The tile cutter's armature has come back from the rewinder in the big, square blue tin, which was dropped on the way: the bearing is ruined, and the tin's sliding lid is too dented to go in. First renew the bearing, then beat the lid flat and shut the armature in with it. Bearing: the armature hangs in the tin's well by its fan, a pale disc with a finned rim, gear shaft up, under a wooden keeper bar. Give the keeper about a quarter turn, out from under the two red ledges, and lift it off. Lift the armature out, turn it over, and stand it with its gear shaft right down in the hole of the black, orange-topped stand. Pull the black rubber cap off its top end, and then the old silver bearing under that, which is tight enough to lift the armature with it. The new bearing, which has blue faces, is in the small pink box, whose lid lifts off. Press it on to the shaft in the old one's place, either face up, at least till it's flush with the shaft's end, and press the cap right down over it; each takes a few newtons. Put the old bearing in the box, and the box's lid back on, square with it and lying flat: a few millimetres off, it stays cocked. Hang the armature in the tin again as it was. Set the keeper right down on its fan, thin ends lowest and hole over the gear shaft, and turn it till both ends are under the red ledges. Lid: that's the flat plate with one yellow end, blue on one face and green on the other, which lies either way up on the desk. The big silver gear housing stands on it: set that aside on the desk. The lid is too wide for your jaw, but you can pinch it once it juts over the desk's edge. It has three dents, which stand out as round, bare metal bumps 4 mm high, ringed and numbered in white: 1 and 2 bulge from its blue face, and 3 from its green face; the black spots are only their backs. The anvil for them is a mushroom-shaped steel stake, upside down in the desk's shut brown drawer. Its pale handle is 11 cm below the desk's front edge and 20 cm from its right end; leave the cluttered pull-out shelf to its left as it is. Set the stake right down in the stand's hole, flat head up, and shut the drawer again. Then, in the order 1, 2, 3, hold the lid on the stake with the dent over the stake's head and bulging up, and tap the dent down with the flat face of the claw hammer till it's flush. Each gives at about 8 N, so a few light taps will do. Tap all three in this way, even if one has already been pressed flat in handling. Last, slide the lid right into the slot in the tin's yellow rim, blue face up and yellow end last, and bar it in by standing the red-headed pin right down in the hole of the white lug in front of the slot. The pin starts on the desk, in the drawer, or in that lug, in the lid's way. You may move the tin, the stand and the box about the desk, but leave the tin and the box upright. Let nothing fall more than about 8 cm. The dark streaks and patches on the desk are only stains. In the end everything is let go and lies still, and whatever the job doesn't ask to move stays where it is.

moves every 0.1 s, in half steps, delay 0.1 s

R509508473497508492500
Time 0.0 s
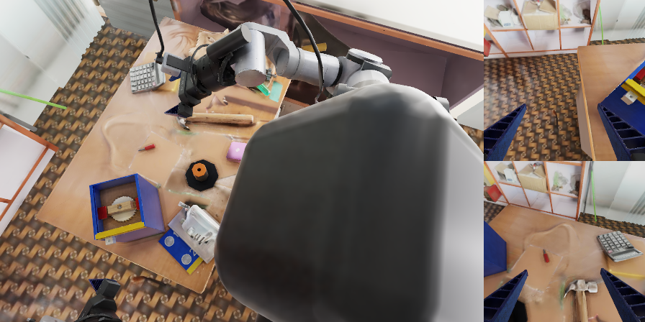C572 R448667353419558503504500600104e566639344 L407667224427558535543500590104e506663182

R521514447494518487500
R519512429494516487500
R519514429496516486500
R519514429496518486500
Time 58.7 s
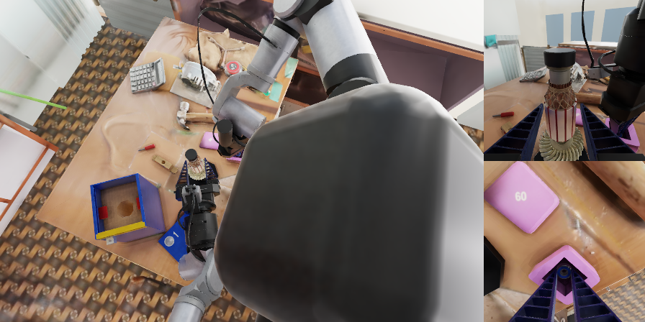C572 R497720330494599509582500557021e533605362 L466688314487500599599499513054e467645192

R497472499
R496442500500498500490
R469456503498484501490
R449484506498474501490
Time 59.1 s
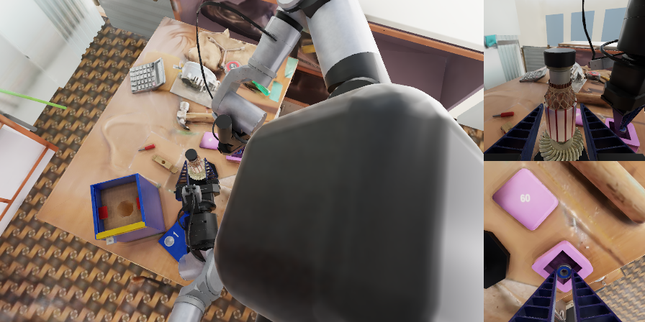C572 R496713330494600508579500562021e533602362 L466688314487500599599499513054e467645192

R433496514501470502490
R427496515501466502490
R425498516501464502490
R423498517501464502490
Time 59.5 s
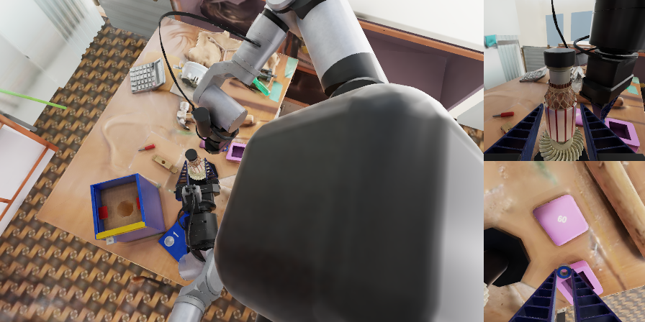C572 R481713333492600506557500582021e526603360 L466688314487500599599499513054e467645192

R425498516501466502490e467518485
R425498516499466503490e469520484
R427500515498466501490
R425498516501468502490
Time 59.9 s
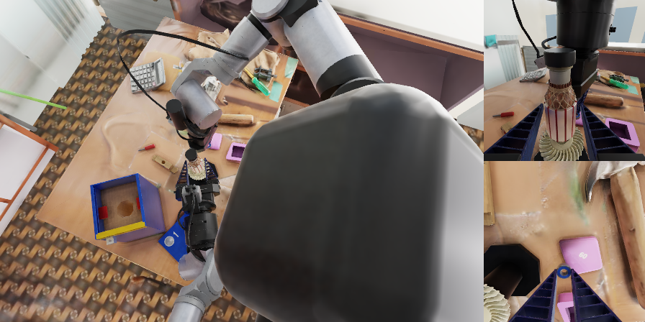C572 R468714335491600503536500593021e519606357 L466688314487500599599499513054e467645192

R424502514501466502490
R429506514500466500490
R455504511501484502490
R476518508501496502490
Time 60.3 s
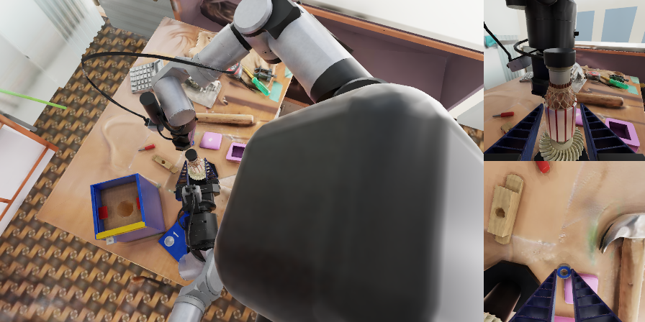C572 R456715338490599502515500599021e512609352 L466688314487500599599499513054e467645192

R486534504500494500490
R491526501
R498520501
R499520498
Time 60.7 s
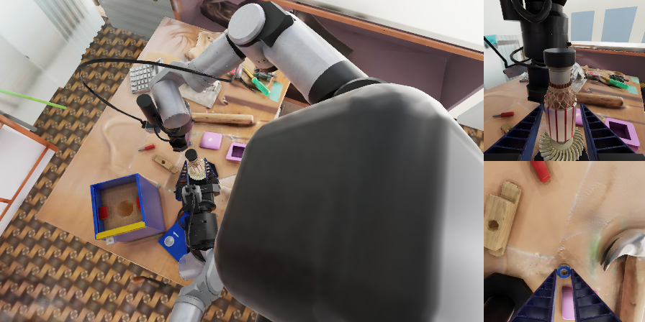C572 R453720338490599501513500599021e510613350 L466688314487500599599499513054e467645192

R502514499500500500516
R499504503500500500516e504510500
R498500501500500500513
hold
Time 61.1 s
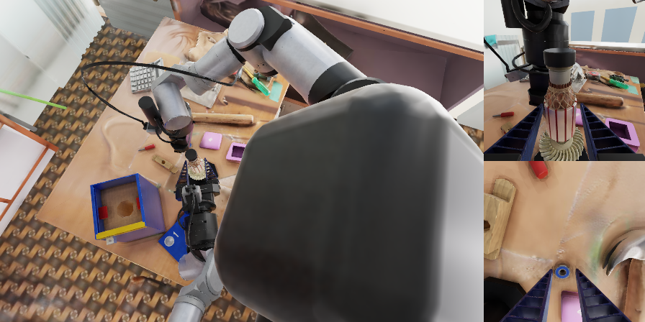C572 R454722338490599502513500599036e510614349 L466688314487500599599499513054e467645192

hold
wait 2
R499474498
R499450498
R496462500
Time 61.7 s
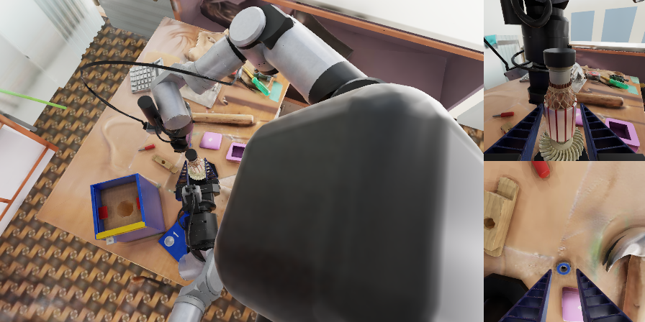C572 R454717338490599502513499599036e510613350 L466688314487500599599499513055e467645192

R497488499
hold
hold
hold
R505456492500500500514
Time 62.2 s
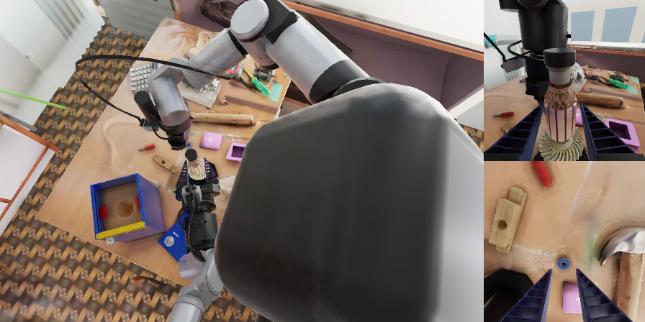C572 R453716338490599502513500599036e511609352 L466688314487500599599499513055e467645192

R508412486500500500514
R500392481499498503508
R502394480
R504396481
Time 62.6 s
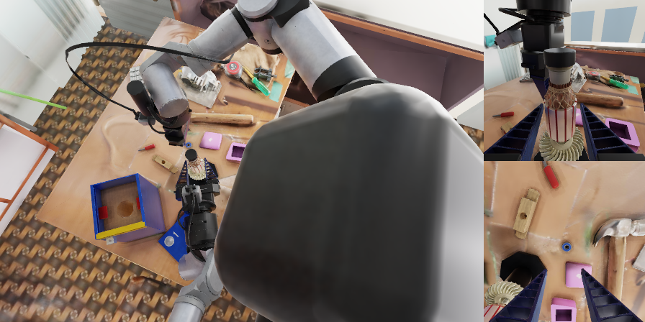C572 R456694335490600501513500599050e514599356 L466688314487500599599499513055e467645192

R503394482
R503394479e514464508
R504396476e513468506
R511412465
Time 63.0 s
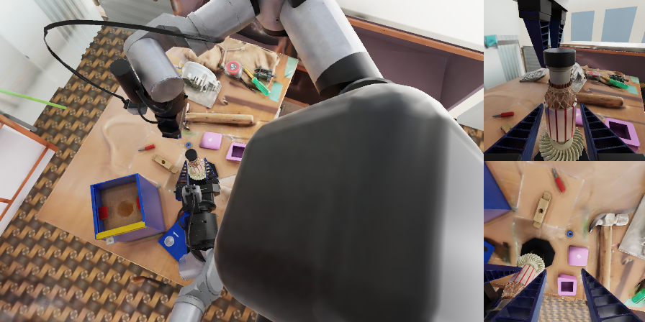C572 R458675331490600501513500599050e517591357 L466688314487500599599499513055e467645192

R514428458
R520456450
R520478450
R517492466
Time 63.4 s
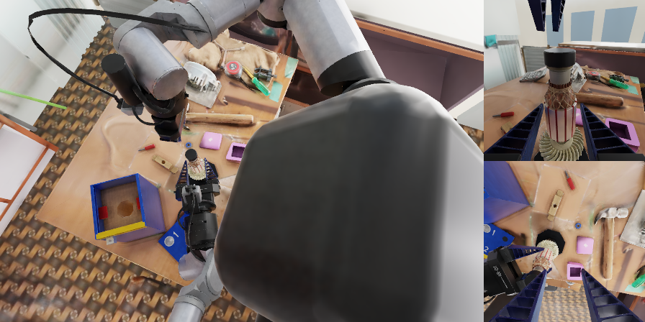C572 R462665322490599502514500599050e517587357 L466688314487500599599499513055e467645192

R513498471
R514504470
R511504469
R508502476
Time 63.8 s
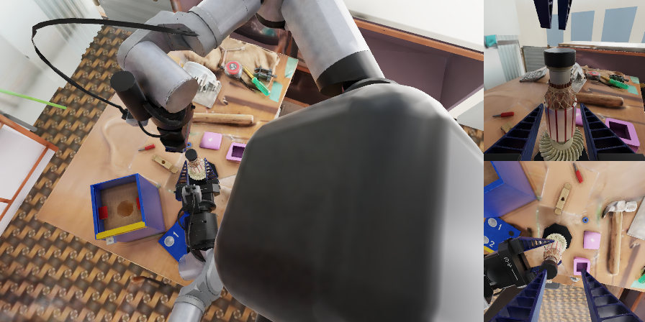C572 R465665315490599501513500599050e516587356 L466688314487500599599499513055e467645192

R507502481
R506502487
R506502487
R504502488e494512499
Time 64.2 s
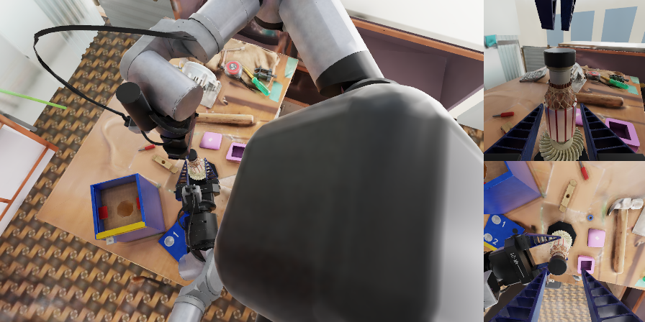C572 R466665312490599501513500599050e515587356 L466688314487500599599499513055e467645192

R504504488e493512497
R506502487
R504500491
hold
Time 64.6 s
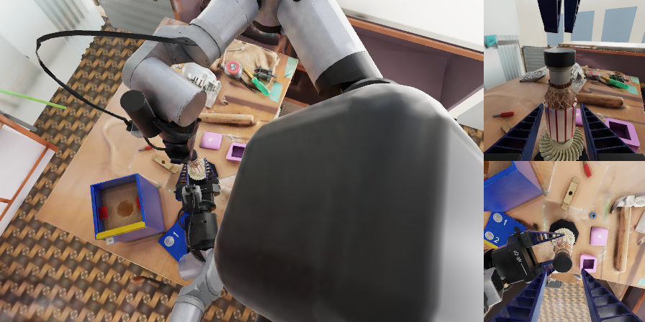C572 R467666311490599501513500599050e514588356 L466688314487500599599499513055e467645192

hold
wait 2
R498512501
R500526500
R503534498
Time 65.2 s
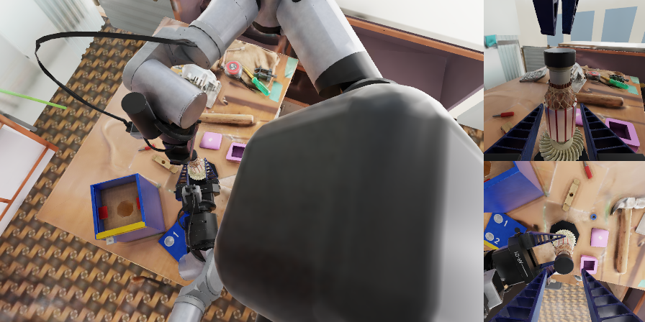C572 R466669310489599502512500599050e514589356 L466688314487500599599499513055e467645192

R503532498
R503520501 L500500500500500500460
R503508501 L500500500500500500460
L500500500500500500460
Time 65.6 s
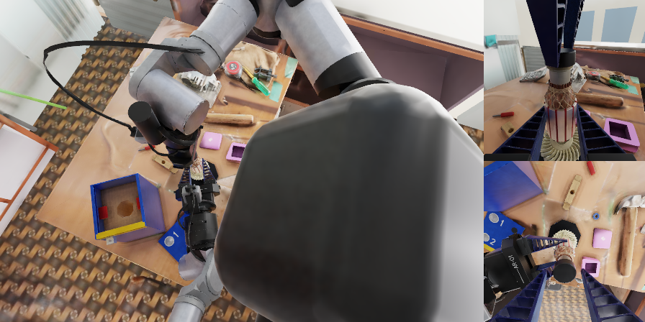C572 R467672310489599501512500599050e514591356 L466688314487500599599499513039e467645192

L500500500500500500462
L500500500500500500462
L500500500500500500462
R500502500499500498460
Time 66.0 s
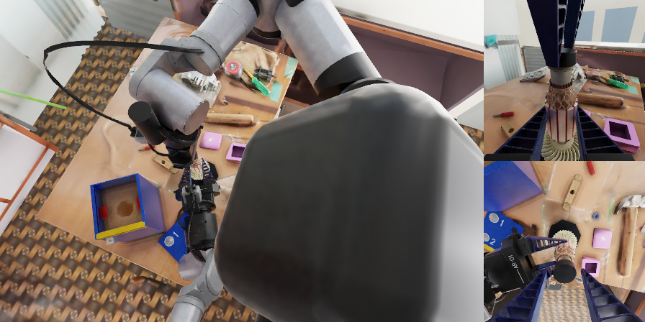C572 R467672310489599501512500599050e514591356 L466688314487500599599499513039e467645192

R500500500499500498460
R500500500500500500465
R502500499500500500471
R502500499500500500471
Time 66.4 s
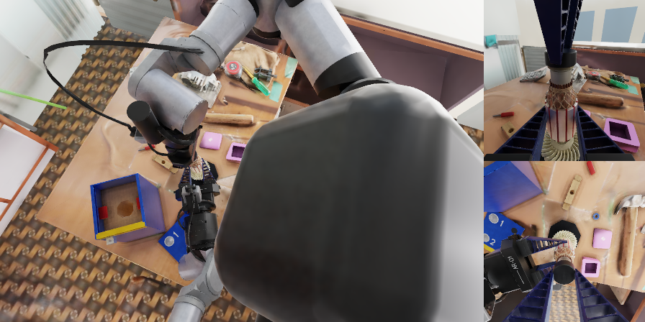C572 R466672310489599501513500599030e514591355 L466688314487500599599499513039e467645192

R500500500500500500471
R500488500
R500478500
R500474500
R499478498
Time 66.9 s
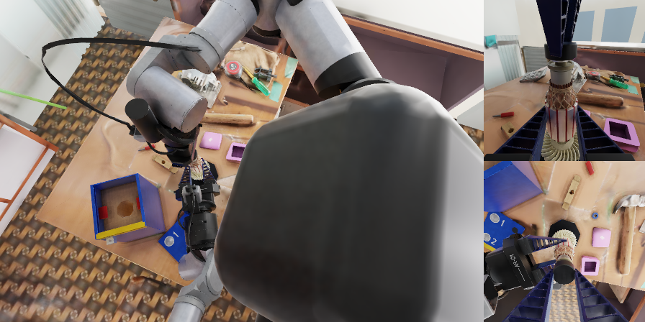C572 R467669310490600501513500599031e514590356 L466688314487500599599500513039e467645192

R497482499
R497484502
R497484502
R497484499
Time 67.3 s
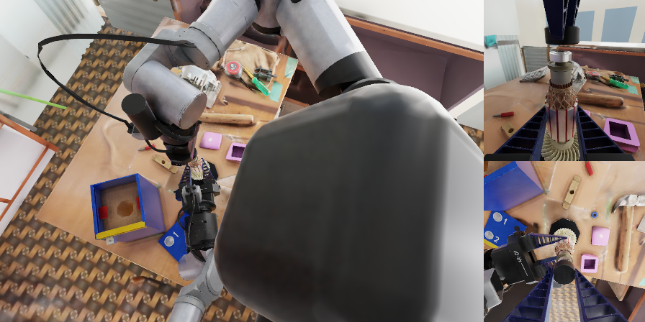C572 R467666310490600501513500599031e514589356 L466688314487500599599500513039e467645192

R497484499
R497490502
R497496502
R498498501
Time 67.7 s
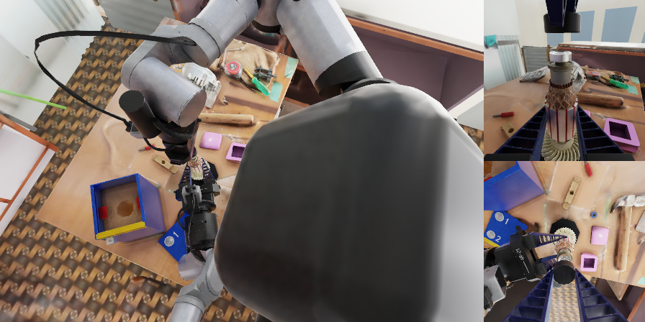C572 R467665310490599501513500599031e514588356 L466688314487500599599500513039e467645192

R498496501
R496496500
R496498500
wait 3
R479504523
R458510543
R454514550
R456516551
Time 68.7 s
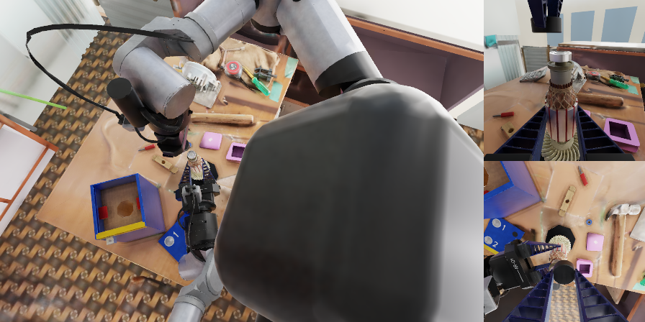C572 R460665317489599501512500599031e514589355 L466688314487500599599500513039e467645192

R455516552
R456516551
R456520551
R456524551
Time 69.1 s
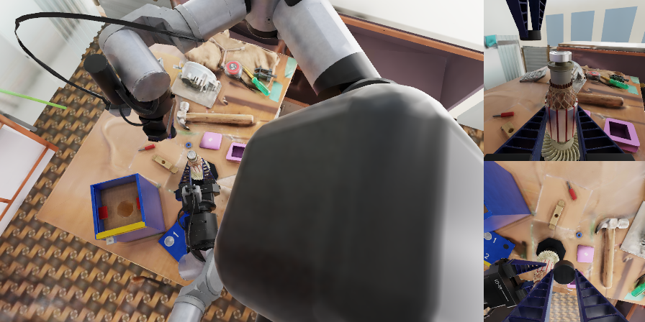C572 R450668327489599501512500599031e511591354 L466688314487500599599500513039e467645192

R460524546
R466536540
R469550538
R483540525
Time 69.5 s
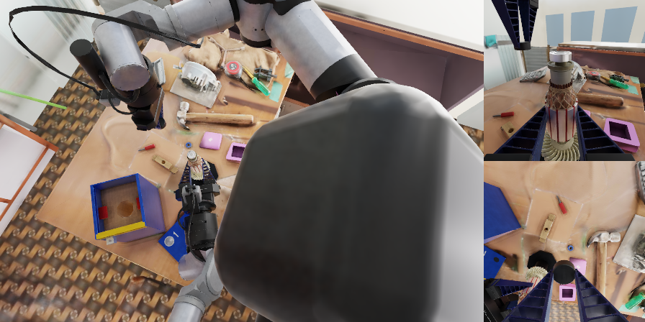C572 R442676336489599501512500599031e507596351 L466688314487500599599500513039e467645192

R492548517e489534490
R492564510
R497562507
R499560506
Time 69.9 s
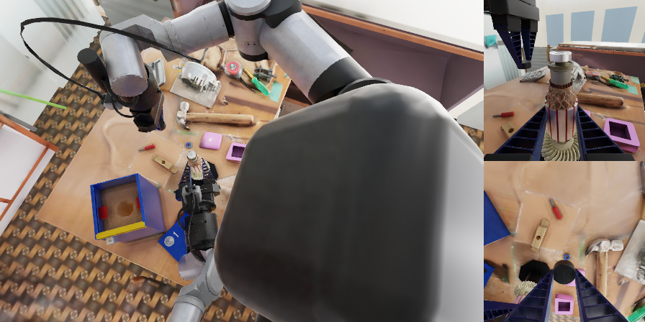C572 R440685338489599501512500599031e505602349 L466688314487500599599500513039e467645192

R502570503
R507574500
R506572501
R506574501
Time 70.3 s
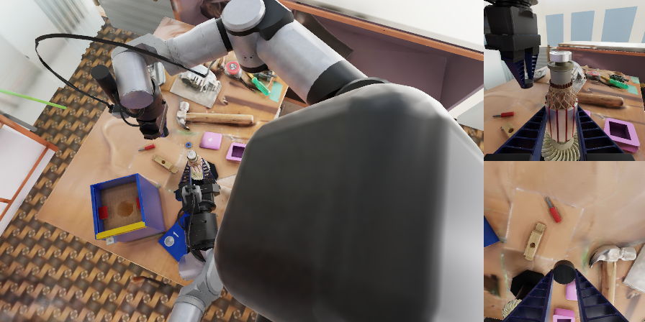C572 R439699338489599501512500599031e504608347 L466688314487500599599500513039e467645192

R507574503
R507574503
R505570504
R506560501
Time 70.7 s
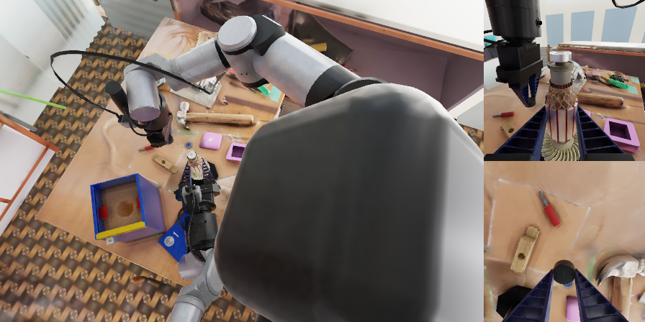C572 R440714338489599501512501599031e503616343 L466688314487500599599500513039e467645192

R505544504
R504534502e498526482
R504528502
R503516498499500498519
